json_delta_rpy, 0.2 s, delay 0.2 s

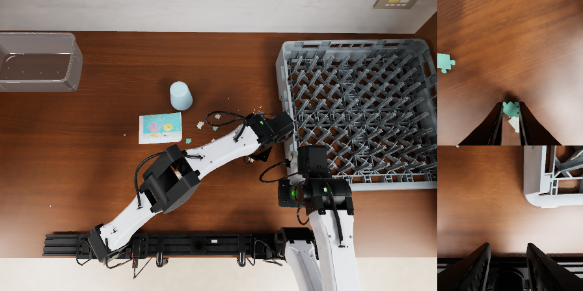R 139 -250 128, 14 -1 -99, -1 -100 1, 37. L 295 -160 17, 14 -2 -99, -39 -92 -3, 17. Camera 32 -45 885, 30 -1 -95, 0 -100 1

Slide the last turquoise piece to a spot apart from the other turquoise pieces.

{"right": {"grip": 0.39}, "left": {"position": {"x": -10.9, "y": 15.5, "z": -1.6}, "rotation": {"roll": 0.3, "pitch": -0.3, "yaw": -6.0}, "grip": 0.16}}
